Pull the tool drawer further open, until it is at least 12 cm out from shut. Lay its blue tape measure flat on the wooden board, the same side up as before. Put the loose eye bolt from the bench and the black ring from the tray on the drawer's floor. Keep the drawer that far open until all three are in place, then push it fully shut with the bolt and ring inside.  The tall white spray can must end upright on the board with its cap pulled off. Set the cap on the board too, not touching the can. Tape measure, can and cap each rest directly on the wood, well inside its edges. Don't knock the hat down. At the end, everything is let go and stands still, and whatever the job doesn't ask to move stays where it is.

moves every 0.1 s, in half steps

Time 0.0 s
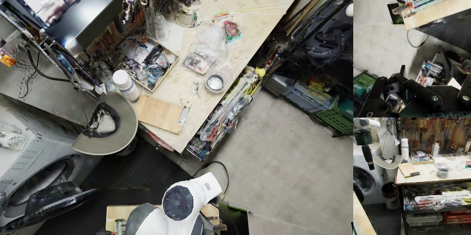C577 R524700224525597494407526526089e472629114

R506512510500494502460
R513522522500488502460
R530554553499470506460
R548582582496456509460
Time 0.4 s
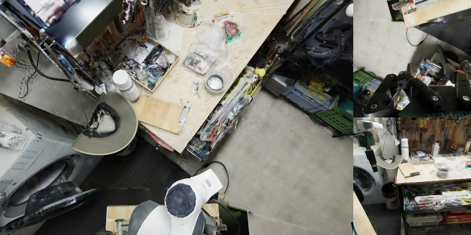C577 R526703228524597496405524519063e473627118

R563608604493444513468
R571622616491438512477
R577628624491434512486
R580624629489432512495
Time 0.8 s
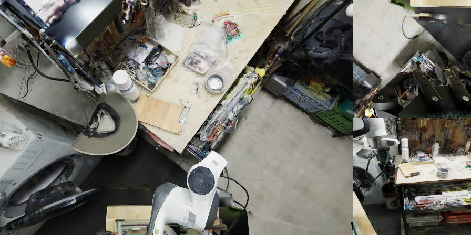C577 R534721243517599501402517489035e483618136

R583620631489432512500
R584620636491434512500
R586622638491434510500
R588624639491434510500
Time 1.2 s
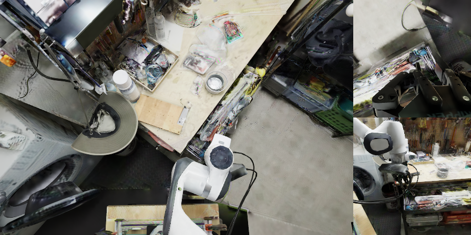C577 R544739259508600503411508456035e491616165

R588630637492434508500
R586634636492436506500
R581644625494436507500
R575654613494438507500
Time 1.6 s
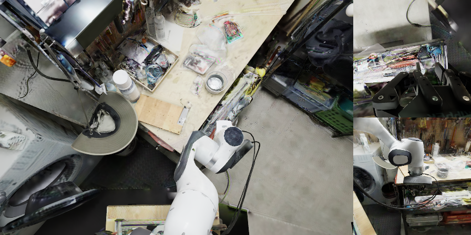C577 R553758276502600501429502430035e495625195

R561650589497456505500
R549640568500474502500
R532606547502488500500
R521574534504494501500
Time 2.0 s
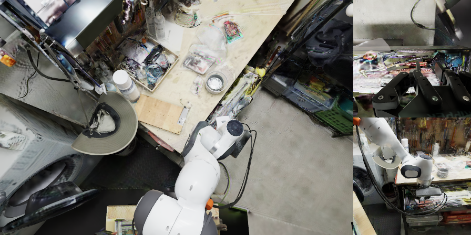C577 R559779283501600498439498421035e500638213

R512536528504496501500
R509510523506498501500
R508496518506498501500
R506492516506498501500
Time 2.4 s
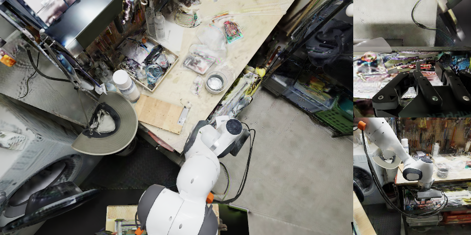C577 R559782284501600498440499420035e502642216

R505494512
R503494511
R504496509
R503498505
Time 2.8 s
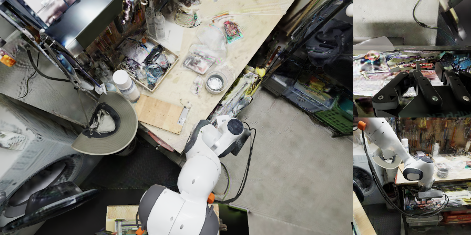C577 R560782286500600499440499420035e502642216

hold
hold
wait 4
R504520499
R508542500
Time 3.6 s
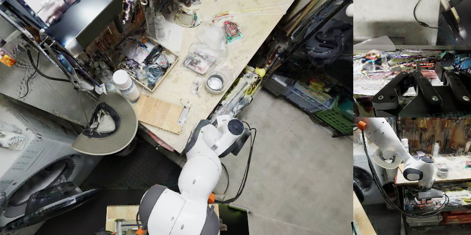C577 R560782286500600500440500420035e503642216

R510560500
R512570501
R511570505
R510564509
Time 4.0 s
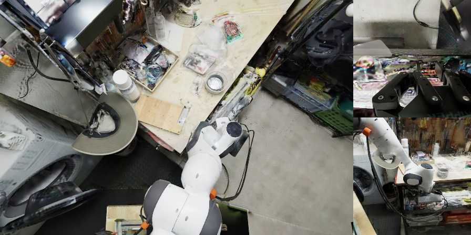C577 R561791285500600500440500420035e505646219

R518548502
R528534494
R554518474
R574506456
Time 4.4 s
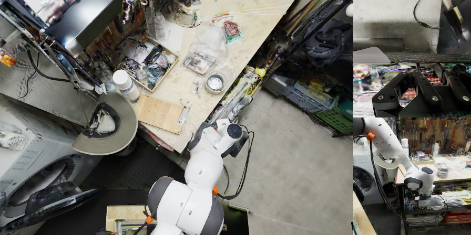C577 R563796284499600500440500420035e508650220

R600502436
R626500415
R643498401
R652496393
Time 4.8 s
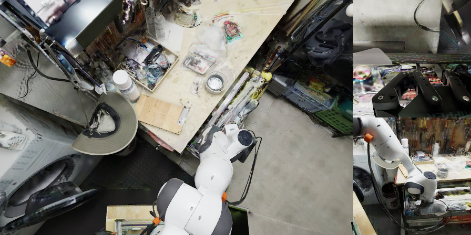C577 R574796277498600501440500420036e514650217

R642496399497496495500
R629496408497496497500
R607498425495496497500
R588498441495496497500
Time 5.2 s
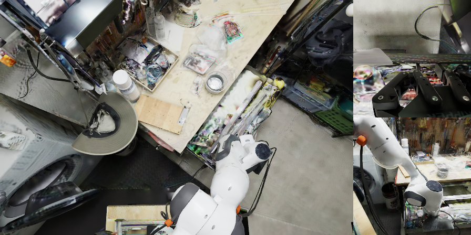C577 R591795264499600502439501421036e522650213

R568500457494496499500
R554502466494496499500
R537502474494496501500
R528502480494496501500
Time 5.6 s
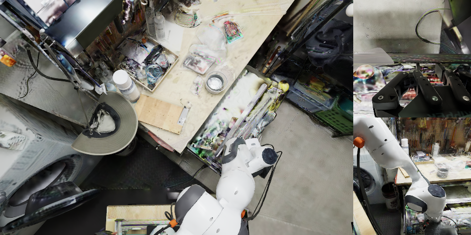C577 R597795260500600503439502421036e525650211

R522502485494496501500
R522502487494496501500
R522502487494496501500
R520502484494496501500
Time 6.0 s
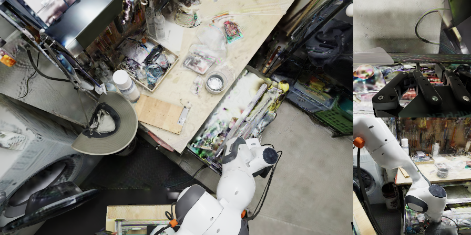C577 R597795260499600502440501420036e525650211

R520502484494498499500
R520502486
R519502488
R517502490
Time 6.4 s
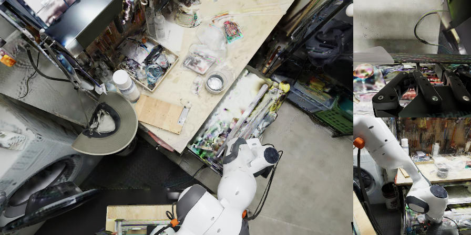C577 R598795259499600501441500419036e526651211

R512502493
R508502494
R503502497
hold
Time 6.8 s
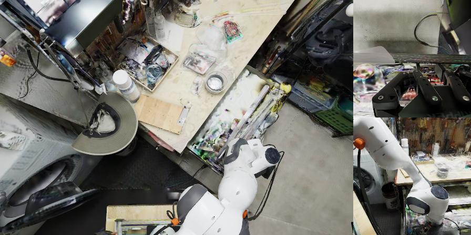C577 R600795259500600500441500419036e526651211

hold
hold
hold
hold
hold
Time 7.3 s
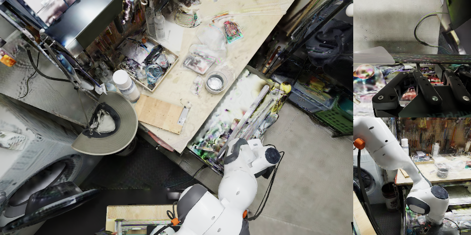C577 R600795259500600500441500419036e526651211

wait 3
R493476502
R489452503
R468442486
R448432469
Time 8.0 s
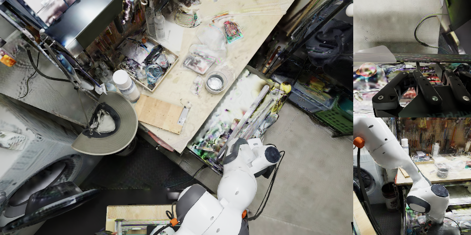C577 R600793258501600499441500419036e525650211

R407442432
R373456403
R360470398
R358476406
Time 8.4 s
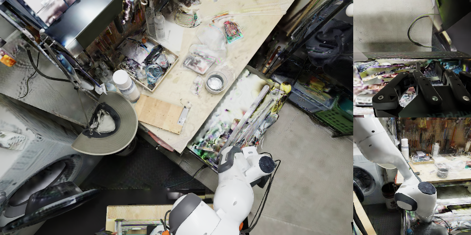C577 R589790246500600497439498421036e520641206

R383476432506496501500
R406476456506494501500
R435474480506494499500
R454476495506496499500
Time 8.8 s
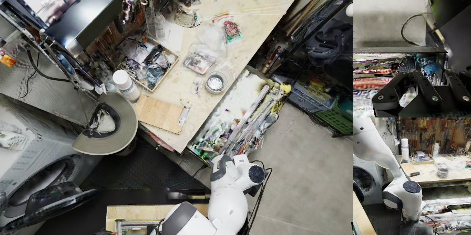C577 R579789237500600497439497421036e516636202

R466478504506496499500
R471480507506496499500
R473480510506496499500
R473482510506496499500
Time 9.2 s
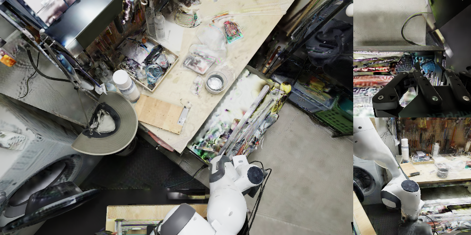C577 R578789237500600498440498420036e515634201

R475482508506496501500
R482486506
R491492502
hold
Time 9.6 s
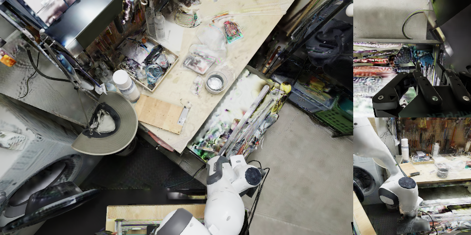C577 R575786238500600500441500419036e514632199

hold
R504506501
R504506501
R504506501
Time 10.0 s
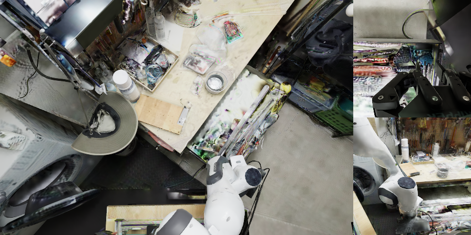C577 R575786238500600500441500419036e513632198

R504506501
R504506501
R504506501
R504504501
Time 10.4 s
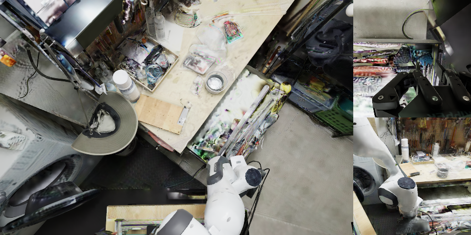C577 R575786238500600500441500420036e514632198

R503504503
R505504503
R505502503
R503502503
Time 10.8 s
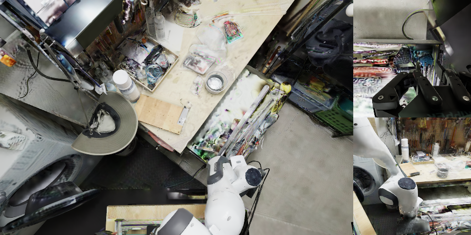C577 R575787238500600500441500419036e514632199

hold
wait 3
R493500486
R489500470
R482502456
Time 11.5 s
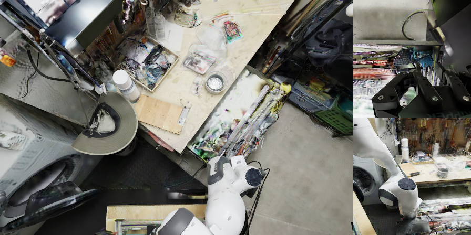C577 R575787237500600500441500419036e514633199

R476504447
R474508455
R476512465
R479514478
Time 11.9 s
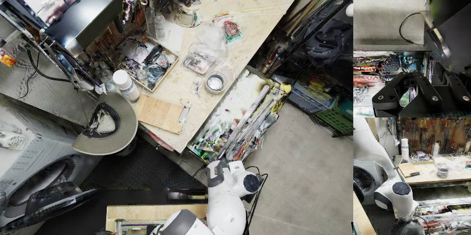C577 R573790231500600499441499420036e516633198

R483516486
R485514486
R485512484
R486508482
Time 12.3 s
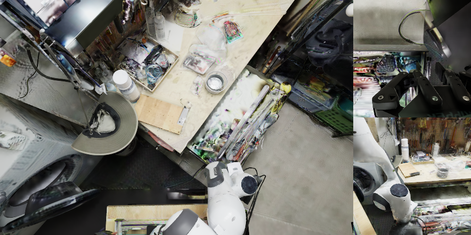C577 R572792230499600500441500420036e517633198

R484506482
R487510485
R488514489
R492518492
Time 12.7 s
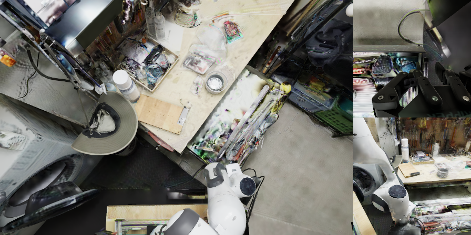C577 R571794229500600500441500420036e518634198

R493522494
R495518495
R495518495
R497518495
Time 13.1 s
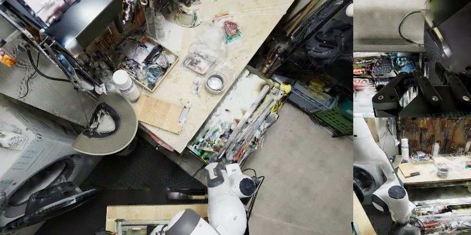C577 R571794229500600501441501420036e518634198

R499518498
R500516500
R501516502
R501516502
R500516500
R498516500
R497516497
R497516497
R497516497
R497516497
R497514497
R497514497
R497514497
R497514497
R497514497
R497514497
R497500497
R497484497
R497468497
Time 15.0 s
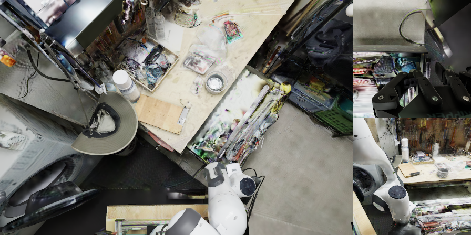C577 R572794230500600501441501420036e518634198

R495450495
R493454494
R487460495
R483476494
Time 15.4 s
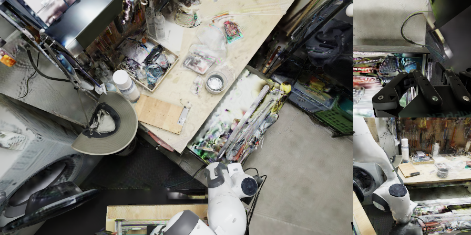C577 R573791230501600501441502419036e517633197

R480490489
R478498489
R480506489
R482506491
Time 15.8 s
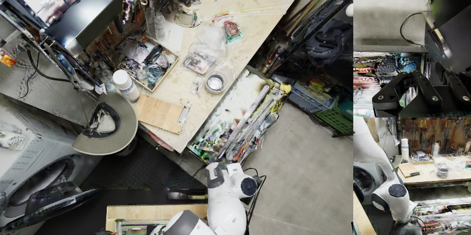C577 R573792230501600501441501419036e517633197

R485504492
R486502490
R486500488
R488504491
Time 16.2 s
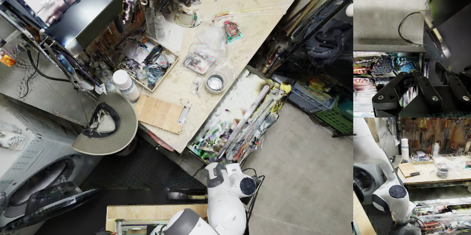C577 R571794229500600500442500419036e518634198

R490508491
R493512494
R495516495
R497510497
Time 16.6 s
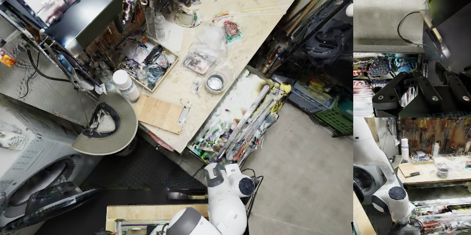C577 R571796228499600500441499419036e519635199

R498504500
R500500500
R501498502
R503494505
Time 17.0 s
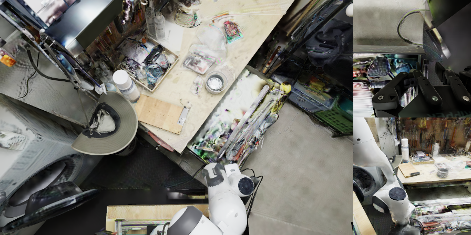C577 R571797228500600500441499419036e520636199

R504494507
R504492507
R503492505
R500494502
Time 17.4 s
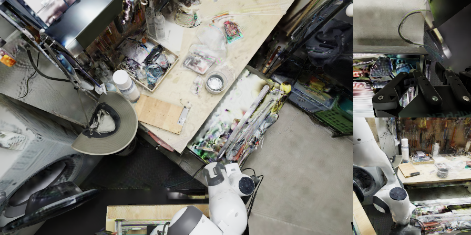C577 R571797229500600500441500419036e520636199

R498494501
R498494500
R498494500
R498494500
R498494500
R498494500
R498494500
R498494500
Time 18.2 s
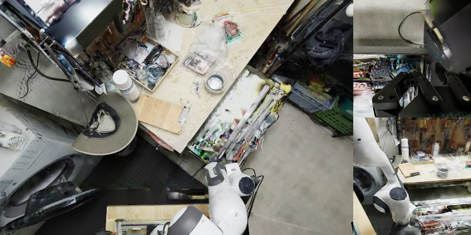C577 R572797229500600500441500420036e520636199

R498494500
R496494499
R496496499
R497498497
hold
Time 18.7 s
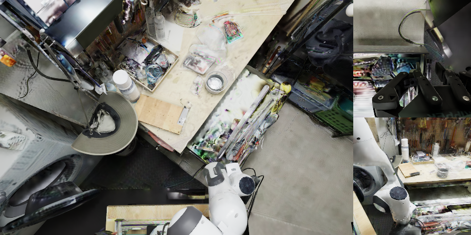C577 R571796230500600500440500420036e519636199

hold
hold
R499476498
R499452498
R499426498
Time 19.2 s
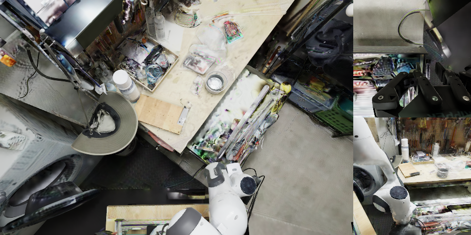C577 R572794229499600500440499420036e518634198

R496408501
R502426519
R510452535
R521482550
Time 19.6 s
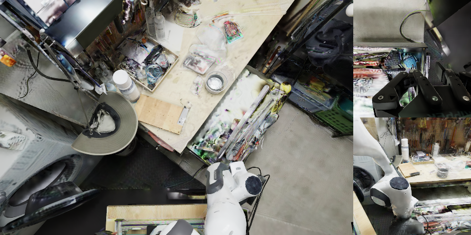C577 R573783232499600501440500420036e513629193

R530504561
R531526551
R528544538
R520546521
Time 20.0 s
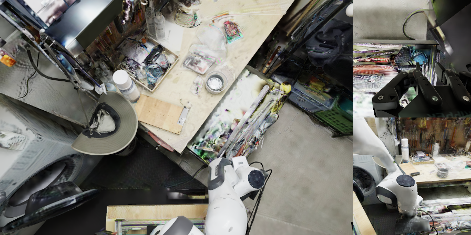C577 R576783237499600501441500420036e513630195

R513540515
R511530515
R510520517
R510516517
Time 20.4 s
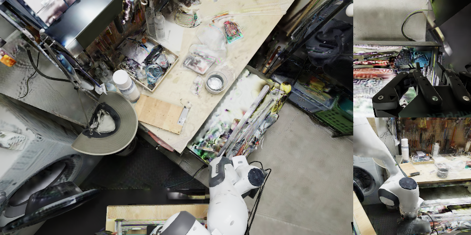C577 R576785238499600499441499419036e515632197

R509514514
R508512508
R507508504
R506504501
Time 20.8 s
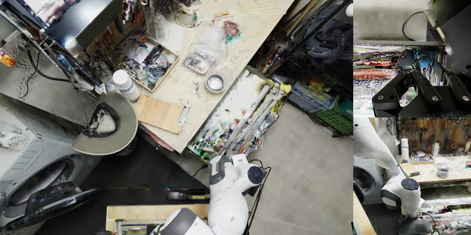C577 R577787239499600499441499419036e516633199

hold
hold
hold
hold
